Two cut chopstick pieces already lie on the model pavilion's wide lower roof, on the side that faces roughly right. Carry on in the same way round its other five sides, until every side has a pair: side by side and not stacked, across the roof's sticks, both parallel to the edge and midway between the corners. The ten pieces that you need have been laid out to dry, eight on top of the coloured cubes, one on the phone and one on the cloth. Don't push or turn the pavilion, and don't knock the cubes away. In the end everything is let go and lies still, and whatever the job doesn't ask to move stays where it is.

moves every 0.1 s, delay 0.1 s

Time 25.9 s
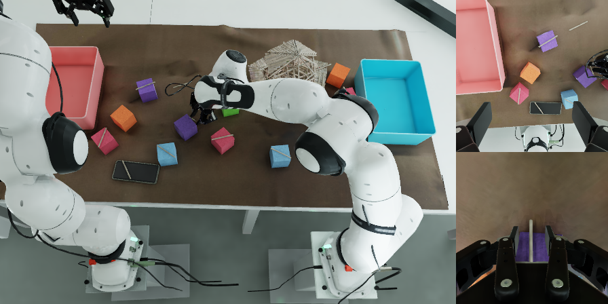C567 R469793407456589486556515418037e562678334 L402694430501600496600498491088e399655318

R499499501
R498499501
R498499501
hold
hold
hold
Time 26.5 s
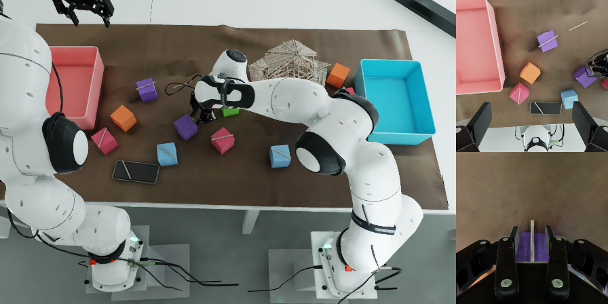C567 R468792407456589486556515418037e562678335 L402694430501600496600498491088e399655318

hold
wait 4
R501499499500500500464
R501499499500500500464
R501499499500500500464
R501499499500500500479
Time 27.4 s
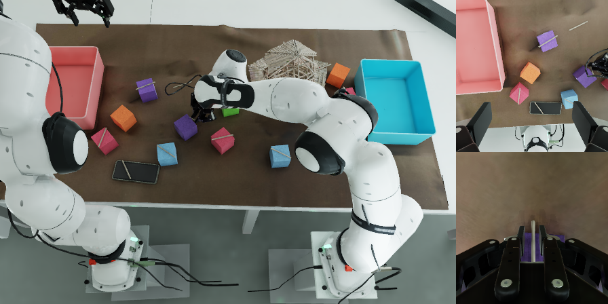C567 R468793407456589487556515418005e562679335 L402694430501600496600498491088e399655318

R501490499500500500495
R501481499
R502467501
R505455500500499500500
R512449504501497500497
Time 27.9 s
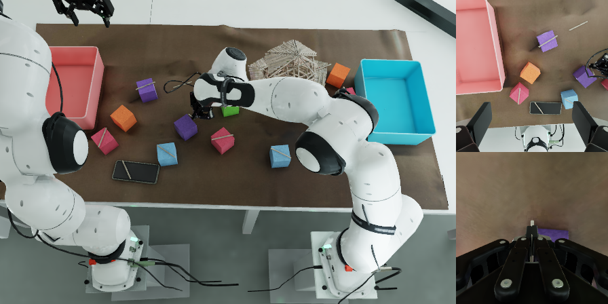C567 R466787409454588487556517419003e563677334 L402694430501600496600498491088e399655318

R518448508502496500497
R526453515504493501497
R531460520505490501497
R534468525507488502497
R535473528508488502497
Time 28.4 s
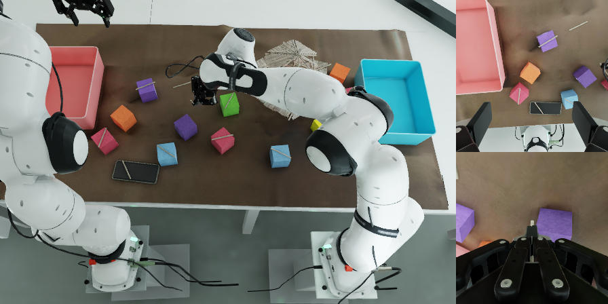C567 R471772414451586487560523423003e568673332 L402694430501600496600498491088e399655318

R534475528508487503497
R532475527508487503497
R531473526508487504497
R529472526509487504497
R529472525509487505497
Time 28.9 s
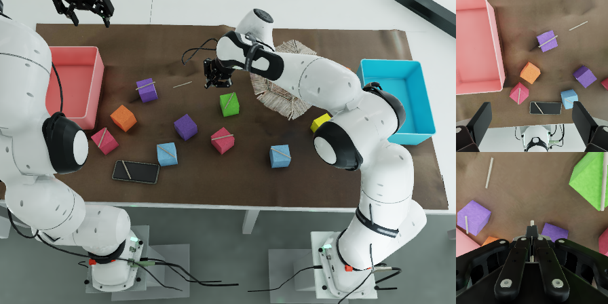C567 R482763427448585490569535437003e573672335 L402694430501600496600498491088e399655318

R528471525508487505497
R527471524508487505497
R526471525508487506497
R525473526508488506497
R525475527508488506497
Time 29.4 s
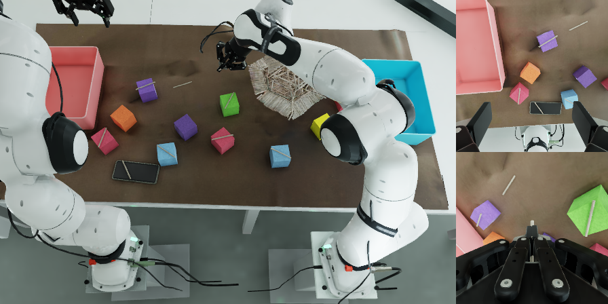C567 R495753439444583493576548456003e579672338 L402694430501600496600498491088e399655318

R525478528508488506497
R524480530508487506497
R525483531509487506497
R525485533509487506497
R525488533509488506497
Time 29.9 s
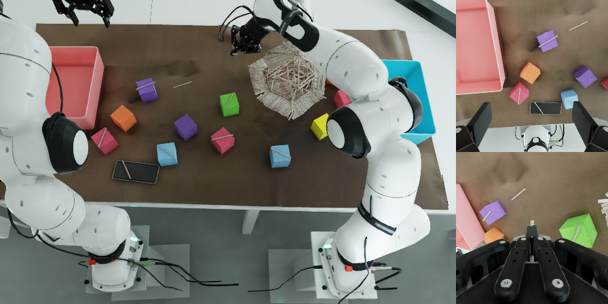C567 R505745449440580494578556473003e583673341 L402694430501600496600498491088e399655318

R525489533509488506497
R526490533509488506497
R527491533509488506497
R528493534509488507497
R528495534510488507497
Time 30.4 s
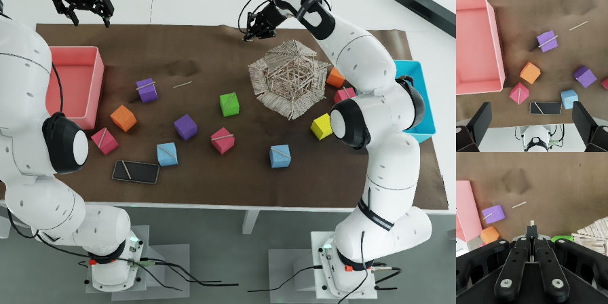C567 R519740462436577496577564495003e588680348 L402694430501600496600498491088e399655318

R529497533510488506497
R529499533510488506497
R530500531510488506497
R531502529511488507497
R533505525512488507497
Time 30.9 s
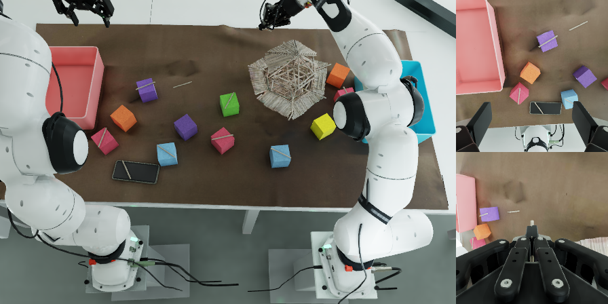C567 R533740474432573498572568516003e594688356 L402694430501600496600498491088e399655318

R535506522513487507497
R536509514513487507497
R537510507514487507497
R536513497514487507497
R535515488513487506497
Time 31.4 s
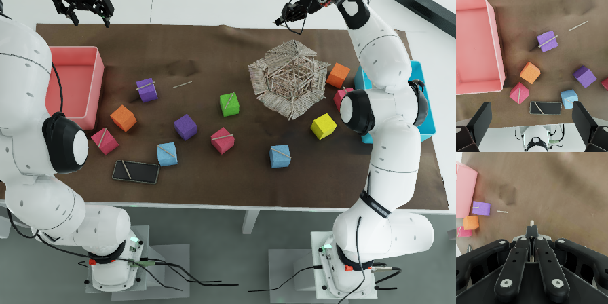C567 R549744481426568501562567541003e602694359 L402694430501600496600498491088e399655318

R532518477512488506497
R530519469511489505497
R528518462511491504497
R527517459511492503497
R525518457510493503497
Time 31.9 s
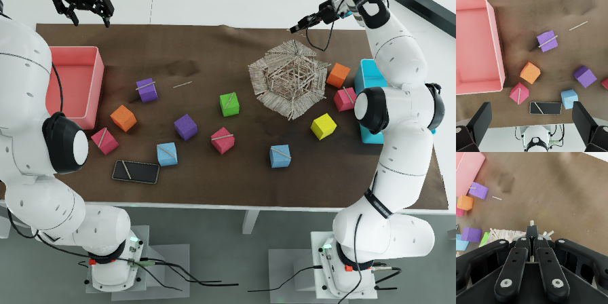C567 R562751477422562501550562560003e609691357 L402694430501600496600498491088e399655318

R522518458509494502497
R515515464506496501497
R510515468505498500497
R506513472504499500497
R504512475503499500497
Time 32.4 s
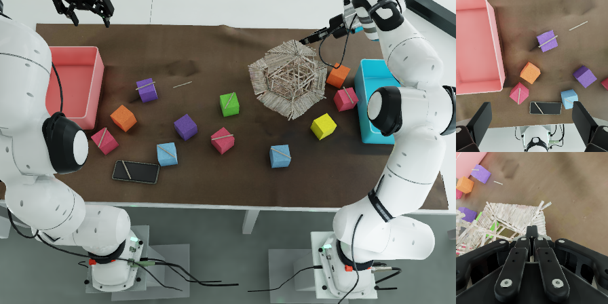C567 R569757467419559502543556571003e613683351 L402694430501600496600498491088e399655318

R502512477
R501510480
R499509482
R499507484
R498506484
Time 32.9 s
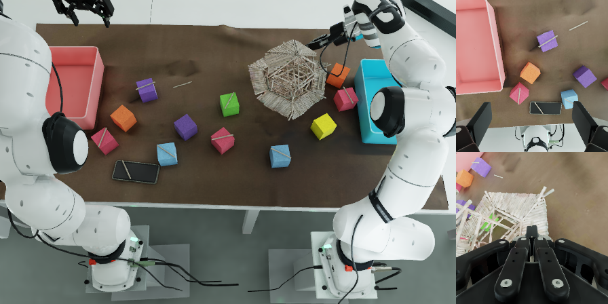C567 R570761464419559501541555573003e614681350 L402694430501600496600498491088e399655318

R498506485
R498506485
R499504486
R500502487
R500500488
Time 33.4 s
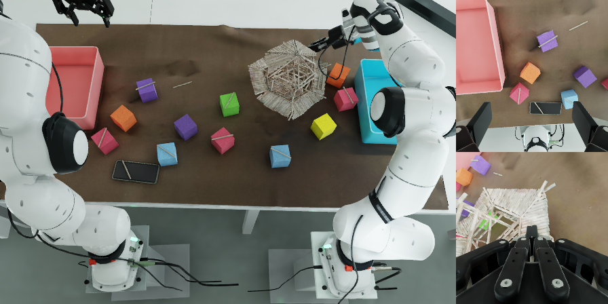C567 R569764462419559501541555573003e613680349 L402694430501600496600498491088e399655318

R500499489
R500500489
R500502490
R499504492
R499505496
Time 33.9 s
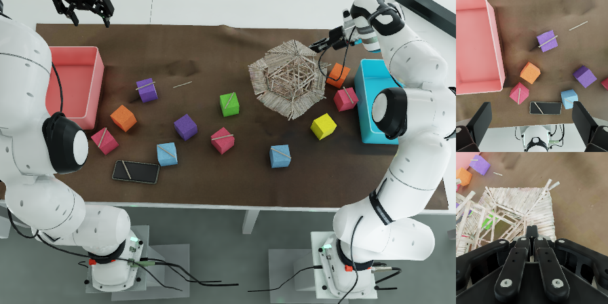C567 R569762460420560503543554572003e613677347 L402694430501600496600498491088e399655318

R499505499
R500503502
R500501503
R500500504
R500500504
R500500504
R500500504
R500500504
R500500504
R500500503
R500501503
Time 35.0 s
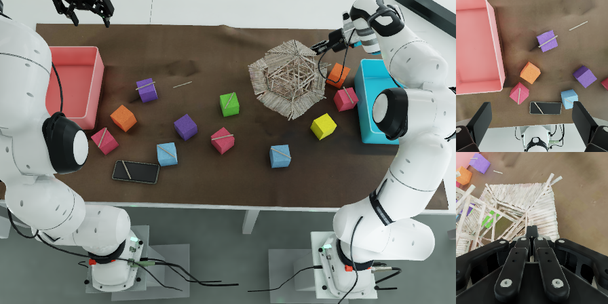C567 R569763459420560503543555572003e613677346 L402694430501600496600498491088e399655318

R499502502
R499502501
hold
hold
hold
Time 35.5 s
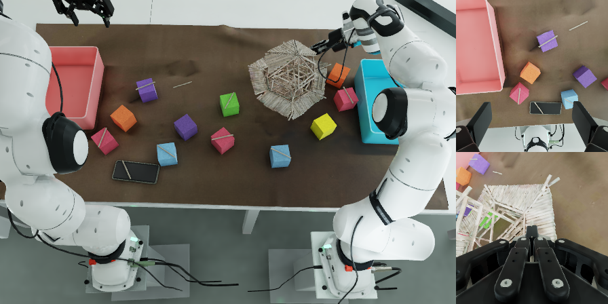C567 R569764460420559503543555572003e613677347 L402694430501600496600498491088e399655318

hold
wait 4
R500500498
R500500498500500500514
R500500498500500500507
R507496500500500500507
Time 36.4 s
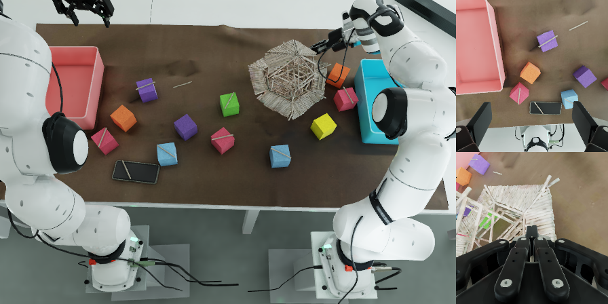C567 R569764460420559503543555572008e613678347 L402694430501600496600498491088e399655318

R515491502
R527484500497500495500
R537479498494500491500
R541479490489501484526
R541478484486501479526
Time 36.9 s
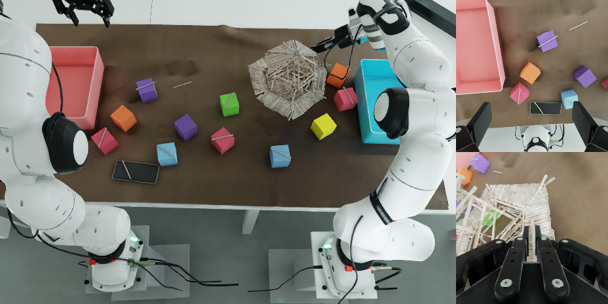C567 R576760460421561501544556570010e614677346 L402694430501600496600498491088e399655318

R536479479485502476526
R532481477485503474514
R530484476485503473500
R529488475485503473500
R530492476486504473500
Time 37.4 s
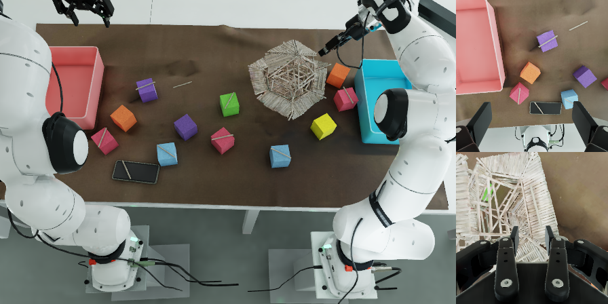C567 R588753452439578488559555558036e613674344 L402694430501600496600498491088e399655318

R531495477486504473500
R532498477487505473500
R532500477487505472500
R532503477488505472500
R531505477489504472500
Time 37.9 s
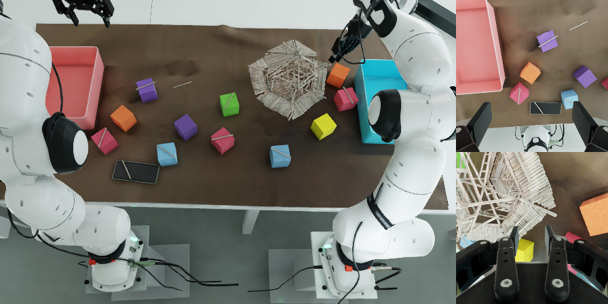C567 R598753442467590472579543544036e608673344 L402694430501600496600498491088e399655318

R531508478490504472500
R531510479490505472500
R531515479490505472500
R531520479491505472500
R530529480492504473500
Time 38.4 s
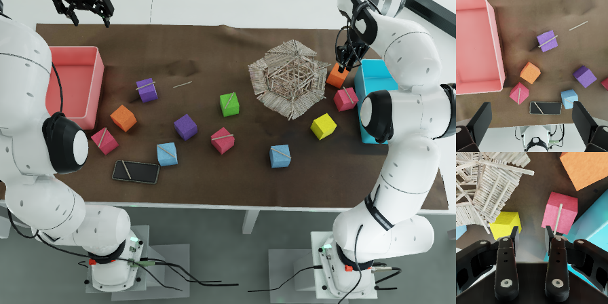C567 R607756434491591460590525536036e604674345 L402694430501600496600498491088e399655318

R528536480492503475500
R522539484494502480500
R518538489497501484500
R514530495500501489500
R512525499501500492500
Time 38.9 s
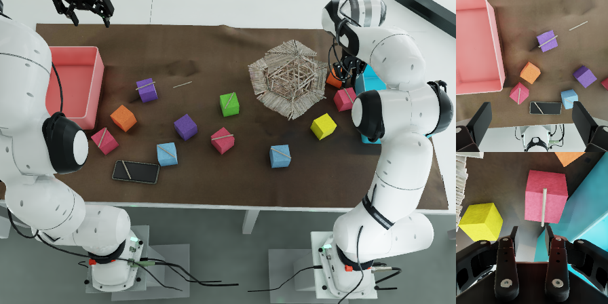C567 R613771427510586449595507530036e601677348 L402694430501600496600498491088e399655318

R510520501502499494500
R509517503503499494500
R508515503503499495500
R508514503503499495500
R508513503503499495500
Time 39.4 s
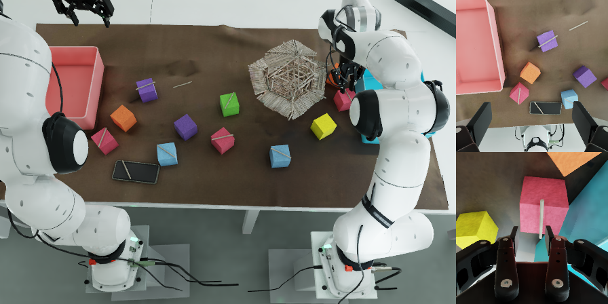C567 R614777426510585449595506530036e601679349 L402694430501600496600498491088e399655318

R508510503503499495500
R508510503503499495500
R507510503503499495500
R507510504503499495500
R507508504503499495500
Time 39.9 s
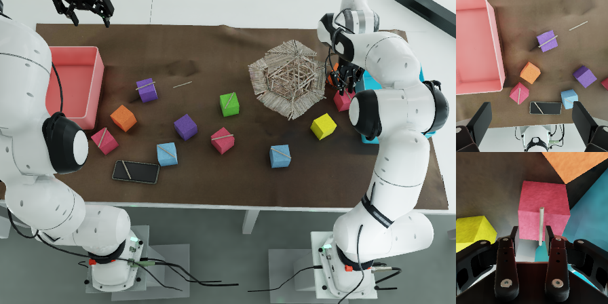C567 R614780426510585449595506530036e601679350 L402694430501600496600498491088e399655318

R507506504503499495500
R507504504503499495500
R507503503503499495500
R506502502502499496500
R504501501502499498500
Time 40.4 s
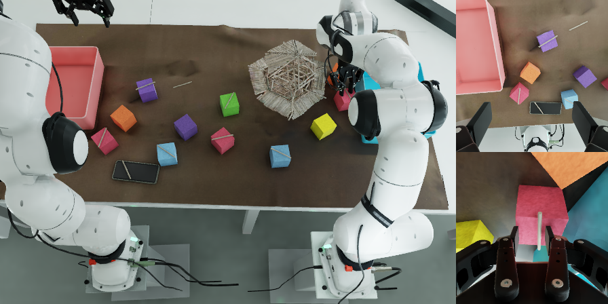C567 R615781427513586450595503530036e600680350 L402694430501600496600498491088e399655318

R503501500
R503501499
R503501499
R502501498
R501500498
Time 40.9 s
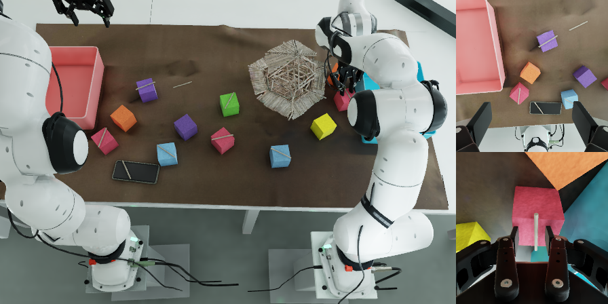C567 R615781428515586451595501531036e600679349 L402694430501600496600498491088e399655318

hold
hold
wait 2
R500503499
R500505499
R500505499499500500464
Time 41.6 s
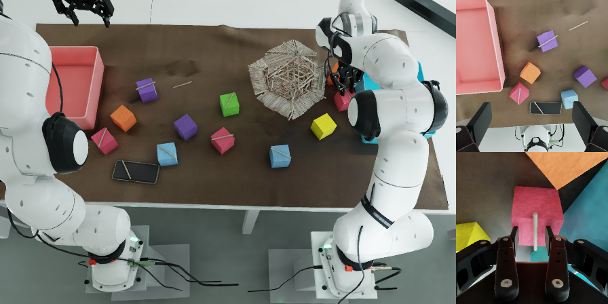C567 R615781427515586452595501531036e600679349 L402694430501600496600498491088e399655318

R500505499499500500464
R500505499499500500464
R498505498499500501479
R496496499499500501495
R496487499
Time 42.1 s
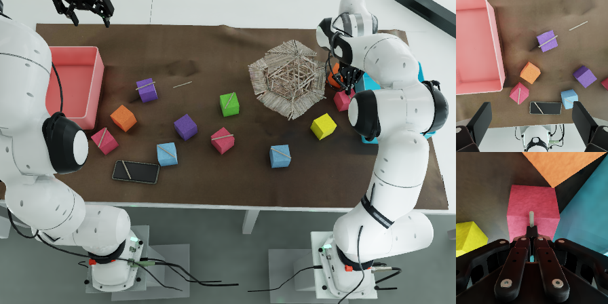C567 R616781427516586452595500531003e600678349 L402694430501600496600498491088e399655318

R495473501500503501500
R494459503501505500500
R491449507502513499497
R488444513504519499497
R485450517505524499497
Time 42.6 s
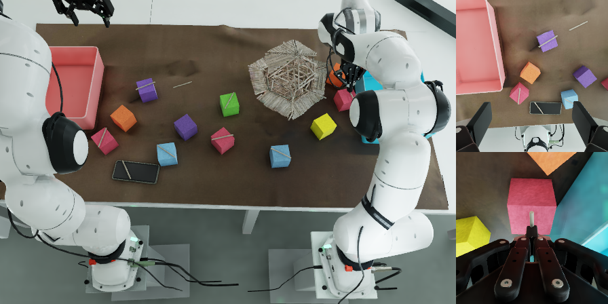C567 R617775428515587452597497525003e600677348 L402694430501600496600498491088e399655318

R482458520506527500497
R481467520505528500497
R481473520504529501497
R480476521503529501497
R480479522502529501497
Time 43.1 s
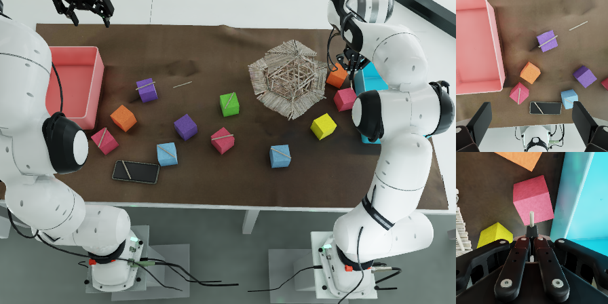C567 R614763433504590457599492492003e601676347 L402694430501600496600498491088e399655318

R480481524501528501497
R480483525501528501497
R479484525500528501497
R479484524499528502497
R478484523499528502497
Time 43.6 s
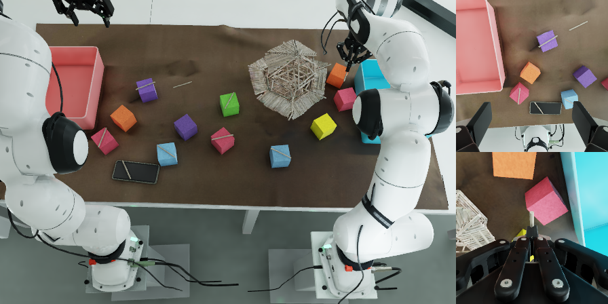C567 R610759439491592461590490457003e603679349 L402694430501600496600498491088e399655318

R478484523498527502497
R478484522498527503497
R477484522497527503497
R477485521496527503497
R476485520495526503497
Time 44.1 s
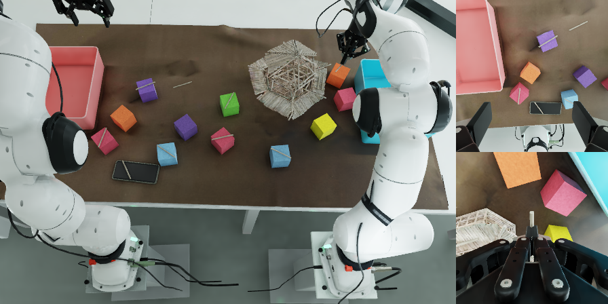C567 R605756445477592467565488425003e605682352 L402694430501600496600498491088e399655318

R475486519495526504497
R474487518495526504497
R474488516494525504497
R474488516493525504497
R473489516493525504497
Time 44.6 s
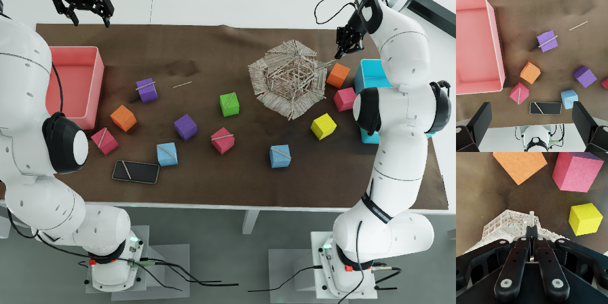C567 R600755450465589471535483408003e606685354 L402694430501600496600498491088e399655318

R473491516493524505497
R472492516493523505497
R472493516493523505497
R472495515493522505497
R473496513493521505497
